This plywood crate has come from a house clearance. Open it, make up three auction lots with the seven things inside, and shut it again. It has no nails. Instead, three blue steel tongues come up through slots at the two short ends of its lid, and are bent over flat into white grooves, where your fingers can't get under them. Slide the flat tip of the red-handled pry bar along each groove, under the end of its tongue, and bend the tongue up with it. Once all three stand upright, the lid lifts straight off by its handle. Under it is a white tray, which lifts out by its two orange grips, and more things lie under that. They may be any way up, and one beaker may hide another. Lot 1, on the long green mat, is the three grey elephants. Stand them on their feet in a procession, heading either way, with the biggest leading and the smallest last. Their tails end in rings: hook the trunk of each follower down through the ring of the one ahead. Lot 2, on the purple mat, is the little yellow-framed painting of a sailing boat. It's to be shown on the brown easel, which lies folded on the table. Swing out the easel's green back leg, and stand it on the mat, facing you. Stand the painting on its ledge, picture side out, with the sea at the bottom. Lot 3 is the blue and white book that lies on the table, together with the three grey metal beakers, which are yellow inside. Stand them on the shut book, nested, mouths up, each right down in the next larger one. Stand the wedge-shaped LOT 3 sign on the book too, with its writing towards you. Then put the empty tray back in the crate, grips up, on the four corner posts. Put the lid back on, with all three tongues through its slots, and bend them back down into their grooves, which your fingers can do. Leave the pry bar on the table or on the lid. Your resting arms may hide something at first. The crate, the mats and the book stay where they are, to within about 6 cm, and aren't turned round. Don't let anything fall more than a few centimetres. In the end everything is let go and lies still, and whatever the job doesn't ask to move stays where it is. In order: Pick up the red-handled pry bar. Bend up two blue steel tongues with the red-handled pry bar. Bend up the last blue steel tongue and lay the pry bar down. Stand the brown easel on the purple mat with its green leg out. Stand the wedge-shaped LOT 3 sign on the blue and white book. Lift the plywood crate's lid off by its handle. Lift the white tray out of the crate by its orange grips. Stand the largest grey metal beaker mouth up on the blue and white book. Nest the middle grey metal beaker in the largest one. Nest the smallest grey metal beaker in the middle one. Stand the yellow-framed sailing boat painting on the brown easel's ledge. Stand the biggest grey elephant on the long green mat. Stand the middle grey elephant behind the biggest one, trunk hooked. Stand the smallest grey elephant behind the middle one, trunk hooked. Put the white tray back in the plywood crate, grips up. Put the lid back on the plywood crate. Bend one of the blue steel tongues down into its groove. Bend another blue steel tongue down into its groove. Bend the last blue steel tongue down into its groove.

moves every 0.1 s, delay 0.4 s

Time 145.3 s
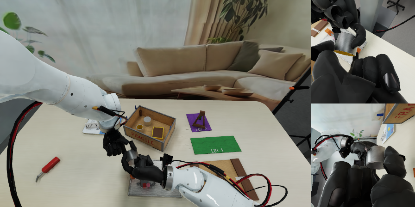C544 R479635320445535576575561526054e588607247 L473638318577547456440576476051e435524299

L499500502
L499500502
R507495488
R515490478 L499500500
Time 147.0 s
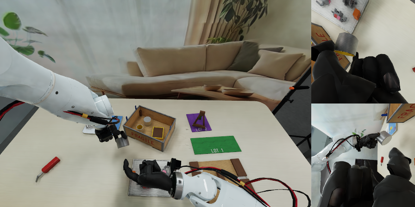C544 R485627311445535576575561526066e598602241 L458643341565576489427565519051e431518296

L482508522518500506490
L481508522517501506490
L481508522517501506490e505518507
L481507524518501506490e506521507
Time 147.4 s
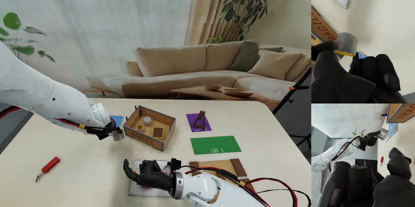C544 R485627311445535576575561526066e598602241 L450644352558581510422551536051e430521297

L481508524518501506490
L480508524518501506490
L481507525518501506490
L483507523517500505490
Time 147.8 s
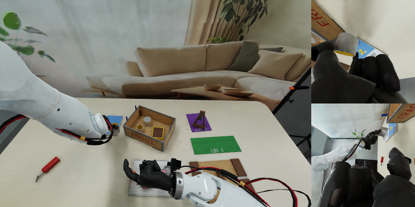C544 R485627311445535576575561526066e598602241 L443647362552580531419533549051e430528299

L485507519514500505490
L488506515511501504490
L494503509506501502490
L497506505503500501490
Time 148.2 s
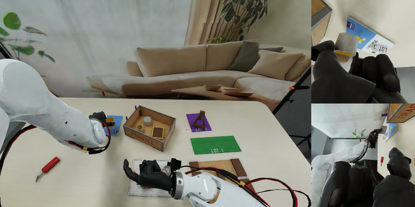C544 R485627311445535576575561526066e598602241 L435649372546572551418512556051e431539302

L499509504503500501490
L499510503
L500508503502500500490
L500506503
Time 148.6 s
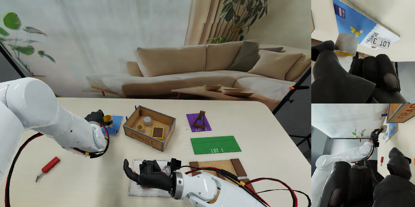C544 R485627311445535576575561526066e598602241 L431651376544569558418504557051e432547302

L500506502502500500490
L500506503
L501506503502501500490
L502503502
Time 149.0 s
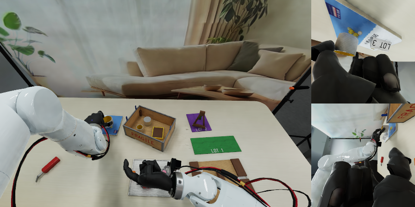C544 R485627311445535576575561526066e598602241 L430655377543568560418501557051e432553302

hold
hold
hold
hold
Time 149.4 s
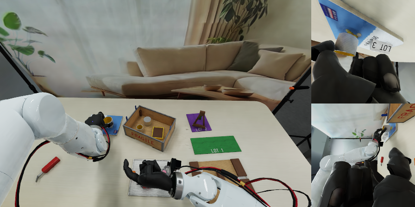C544 R485627311445535576575561526066e598602241 L430657378543567561418500558051e432556301

hold
L499504500499499500490
L499507500499498500490
L499508500499497500490
L500508500
L500507500
L499508500499499499490
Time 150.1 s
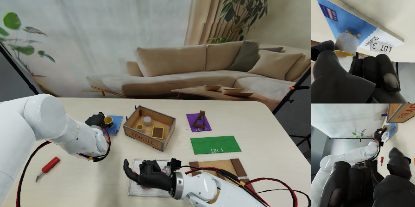C544 R485627311445535576575561526066e598602241 L430658378542567561418500557051e433557301

L499506500
L500503500
hold
hold
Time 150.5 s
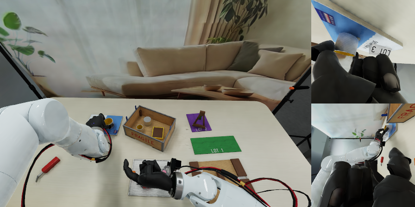C544 R485627311445535576575561526066e598602241 L430662378541567561417501555051e433560301

hold
L500501499500500500520
L500500499500500500520
L500500499500500500511
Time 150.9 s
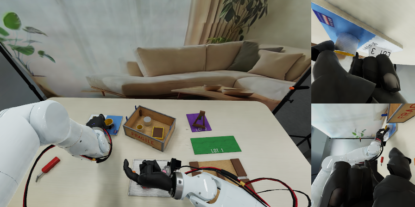C544 R485627311445535576575561526066e598602241 L430662378541567562416501555051e433561301

hold
hold
hold
hold
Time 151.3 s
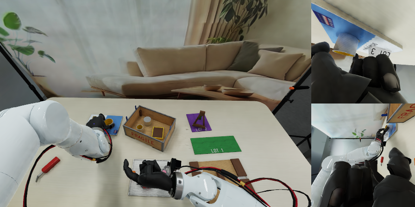C544 R485627311445535576575561526066e598602241 L430662378541567562416501555063e433561301

R500500515495505497500 L494491492
R500500530490510494500 L489483484
R499495523494507497500 L490487487
R498494523494506497500 L493484489
R499499531490509494500 L493475489
R499493524495506497500 L493480493
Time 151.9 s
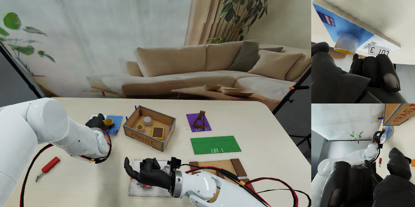C544 R486629317453544576580559515066e597602242 L428659375542566562416501555064e432557301

R498494523494506497500 L498493497
R499500531490509494500
R498494524495507497500
R498497524494507497500
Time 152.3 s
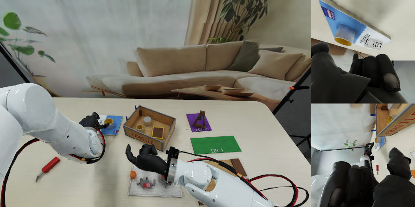C544 R486627327463554576584555502066e595603246 L425651372541567562416501555064e429549301

R499504530490509494500
R498498525494506496500
R498500524494506497500
R500507531491509494500
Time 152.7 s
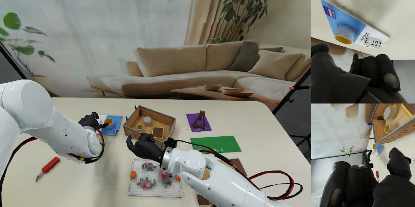C544 R486628336474564573586549488066e592604250 L426651371542567562416501555064e429547301

R498503525494507496500
R498504525493507497500
R499511529490509495500
R499506525494507496500
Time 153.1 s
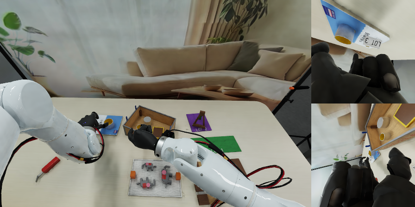C544 R487631347487574566588539473066e586606255 L425651371541567562416501555064e429547301

R498508524494507496500
R499515529491509494500
R497510526492507496500
R498510525492507496500
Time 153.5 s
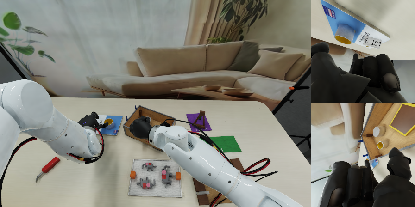C544 R487634358501582558586529458066e575606263 L425651371541567562416501555064e429547301

R500513526492508495500
R498511525493507496500
R498506514496503498500
R499505511497503498500
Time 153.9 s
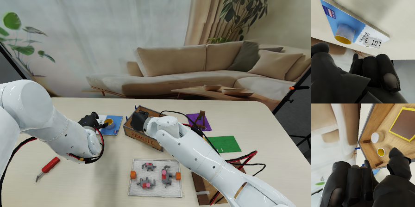C544 R488640369513588546582516445066e566604270 L425651371541567562416501555064e429547301

R499506512496504498500 Le505499501
R497505512496503498500 Le505499501
R498504510497502499500
R499503508497502499500
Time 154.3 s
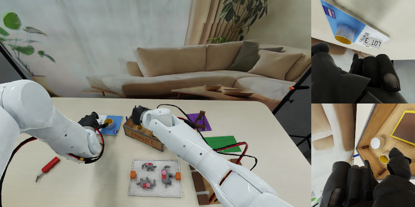C544 R488644376521590539578509438066e558601276 L425651371541567562416501555064e429547301

R498503507497502499500
R497502507498502499500
R498503506498502499500
R499502506498502499500
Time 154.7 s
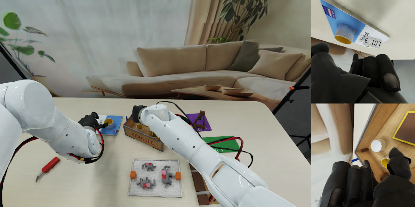C544 R488646380525591534576504435066e553598279 L425651371541567562416501555064e430547302

R498501504
R498499501
R498499500
R498499500
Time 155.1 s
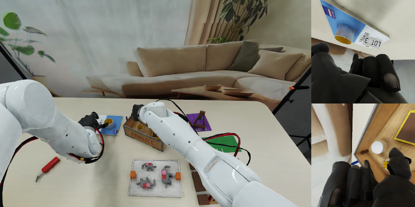C544 R488647382527591531574501433066e550596281 L425651371541567562416501555064e430547302

R498500500
R498499500
R498499500
R498499500
hold
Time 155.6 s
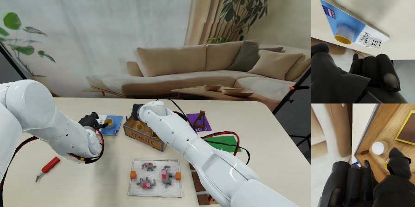C544 R488647383528591530574500432066e549595282 L425651371541567562416501555064e430547302

hold
hold
hold
R504509504
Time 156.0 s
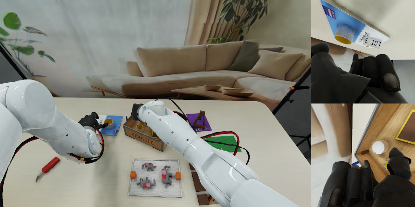C544 R487647383527591530574500432066e548595282 L425651371541567562416501555064e430547302

R507516508500499500500
R510518508
R507511505
R504509504
R502509504
R503509503
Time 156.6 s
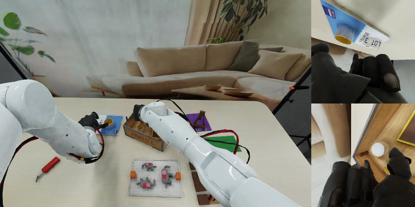C544 R489652385526592530574500433066e548594283 L425651371541567562416501555064e430547302

R503507502
R502504502
R502505502
R502506502
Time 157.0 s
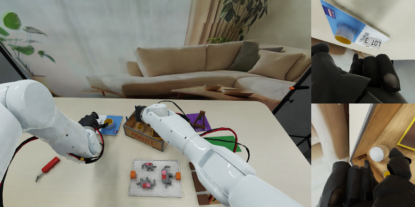C544 R490655387527592530574500433066e546592284 L425651371541567562416501555064e430547302

R503507502
R502504502
hold
hold
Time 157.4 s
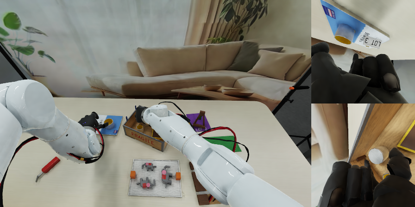C544 R491658387527592530574500433066e545592285 L425651371541567562416501555064e430547302

hold
hold
R500500500500499500460
R500500500500499500460
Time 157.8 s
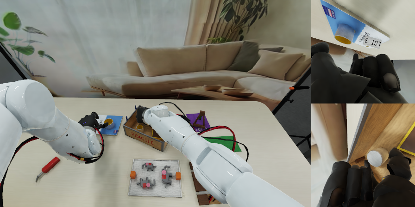C544 R492659388527592530574500433066e545591285 L425651371541567562416501555064e430547302

R501500500500500499486
R501501500500500500488
R501500500500500500488
R500500500500500500488
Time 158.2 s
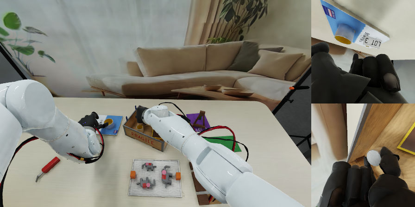C544 R491658388526592530575500434042e545591285 L425651371541567562416501555064e430547302

R501488500
R501476500
R499463501
R498457500
R498454501
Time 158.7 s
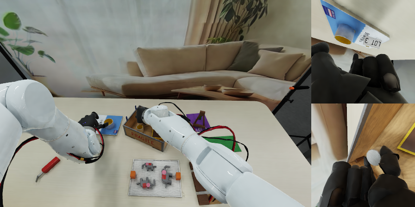C544 R492657387528591530575499433042e546591285 L425651371541567562416501555064e430547302

R499454501
R499471502
R499488502
hold
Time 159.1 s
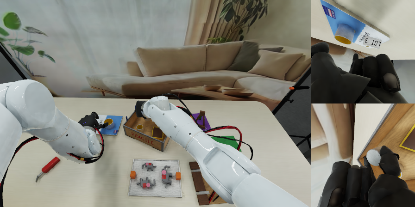C544 R492642387527592530575499434042e550592285 L425651371541567562416501555064e430547302

hold
hold
hold
R503498493498501508490 L509493495499504498500
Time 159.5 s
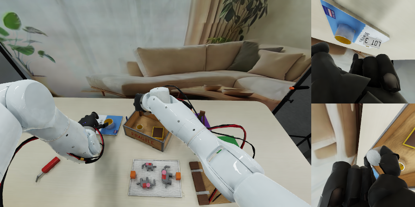C544 R491634388527591530575500434042e552593285 L425651371541567562416501555064e430546302

R504495487496502516490 L519486491499508495500
R507494485495503518490 L522483489500509493500
R505493485495503519490 L521484488500509493500
R505493485496503519490 L521484488500509494500
R506493485496503518490 L521483489500509494500
R506493484496502519490e517512482 L521483489500510494500
R505493485496502519490e517511482 L521483489499509494500
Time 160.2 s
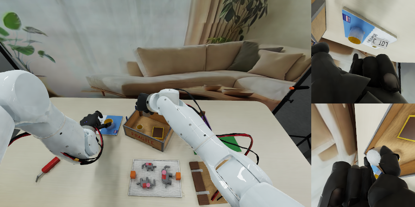C544 R493632382504597523571514431042e558598279 L434645367555563555425509565064e429540301

R508495485495503517490 L521484489499509493500
R505494484495503518490 L522483489500510493500
R506493485496503519490 L520484489500509494500
R506494485496503519490 L521484490500509494500
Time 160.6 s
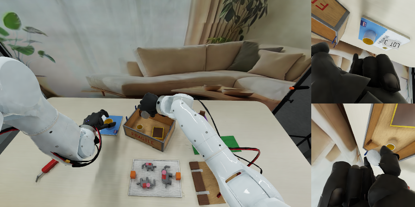C544 R495629376478596518562528427042e563604272 L444638363568558546436515575064e429533300

R506495485495503518490 L521484490500509493500
R506495485495503518490 L521483489500509493500
R506494485495503519490 L521484489499509494500
R506494484495503519490 L522484490499509494500
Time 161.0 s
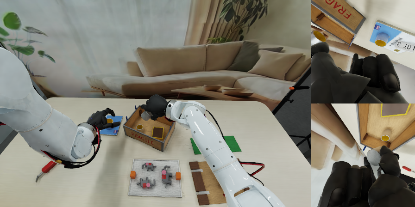C544 R496626369453587513550538423042e566609263 L454631358579550535449521584064e429528299

R505494484496503519490e503507478 L522483490500510493500
R504494484496503519490e502506479 L522483489500510493500
R505496484495502518490 L522483490500509494500
R505495485495502517490 L522484491500509494500
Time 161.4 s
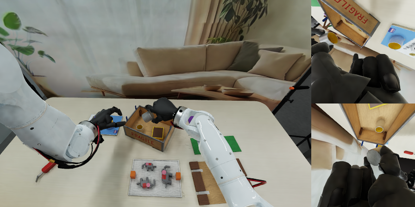C544 R499623363432573509536544418042e566613254 L463624354588542523464526589064e428524298

R502496491497502510490 L514490494500505496500
R501497492498502509490 L512492496500504497500
R501495492498501511490 L514492495500505496500
R502497492497501510490 L514492495500505496500
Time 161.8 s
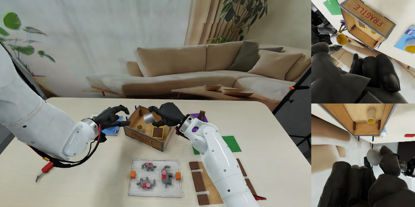C544 R501621356415552508521546414042e566615246 L472618349594534510479529593064e428521297

R502497494498501508490 L511494497500503497500
R501497493498501508490 L510497499
R500497494498501508490 L509500499
R500497494499501507490 L508502499
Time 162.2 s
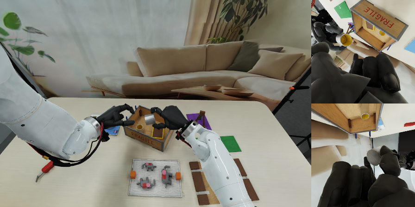C544 R502619353409541508513546412042e565616241 L477615347596529504486530594064e429520296

R501497494499501507490 L508502499500501500500
R501497494498501507490 L508501499
R501497496498501506490 L507501500
R500498498500501503490 L504501501
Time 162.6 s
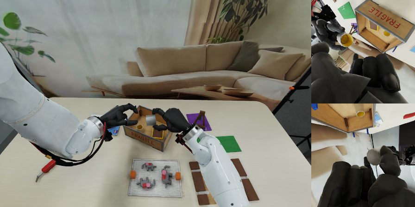C544 R502618351406532508507545411042e563617238 L480614347596528503488530594064e429520297

Re504500499 Le495502500
Re504499500 Le495502499
hold
R499498500
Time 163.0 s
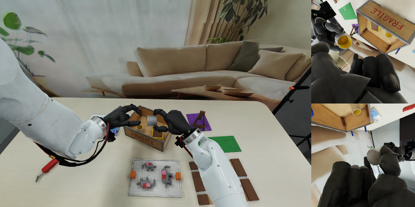C544 R503618349404526509503543410042e562617236 L482615347596528502489531595064e430520297

R499498500
hold
hold
hold
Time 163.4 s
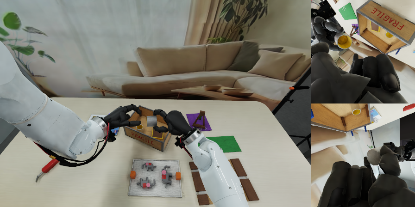C544 R503618349404525509503543410042e563617236 L483615347596528502489531595064e429521297

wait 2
L507504500
L513507499501500500500
L515507498
L509504499
L508503500
L508503501
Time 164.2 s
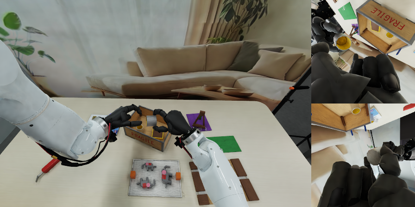C544 R502617349404525509503544410042e563617236 L485616347596528503489530595064e430522297

L508502500
L507502500
L507502500
L508502500
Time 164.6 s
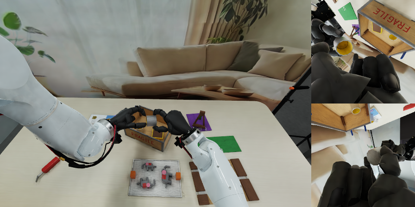C544 R502617349404525509503544410042e563617236 L489618346596528502489530595064e432524299

L506501501
L503501501
hold
hold
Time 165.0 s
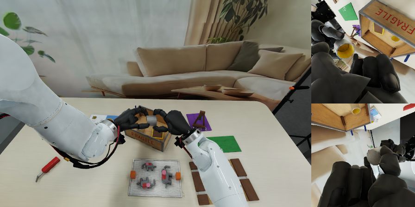C544 R502617349404525509503544410042e563617236 L492619346596528503489530595064e434525299

hold
L500500500501500500460
L500500500501500500460
L500500500500500500487
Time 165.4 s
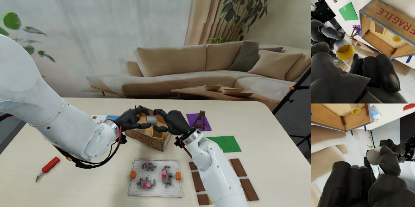C544 R502617349404525509503544410042e563617236 L492619347596528503489530595064e434525299

L500501499500500500489
L500500499500500500489
L500500499500500500489
hold
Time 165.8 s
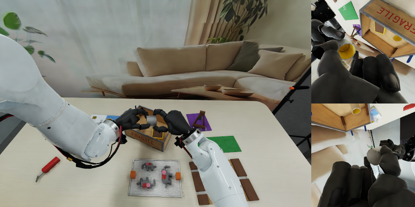C544 R502618349404525509503544410042e563617236 L492619347596528503489529595042e435525299

hold
hold
hold
R500500500500500500519
R500500500500500500519
R500500500499500500509
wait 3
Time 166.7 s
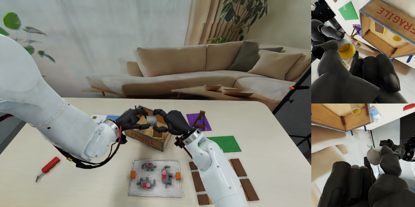C544 R502617349404525509503544410053e563617236 L492619346596528503489529595041e435525299

hold
R514498499
R528494498
R530486498 L493500505499500506490
R523480498 L486500509499499511490
R511486499 L480497513499499515490
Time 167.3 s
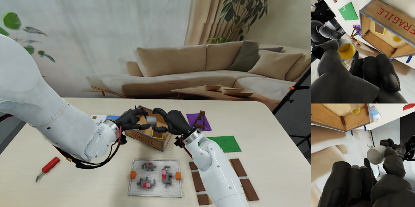C544 R504617349403524508503543410054e564617235 L492619346596528503489529595041e435524299

R504496500 L477499513498500518490
Re508498501 L476497515498499519490
Re509498501 L476498516498499518490
L477497515498500518490
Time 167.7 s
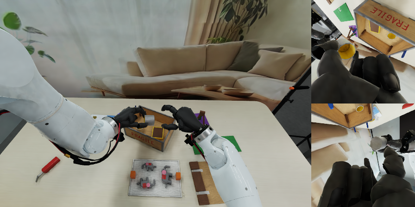C544 R513611348404525509503543410054e569616234 L488619349591541502484529594041e436520298

L475497517499499519490
L476496517499499518490
L476497517499499518490
L476497517499499519490
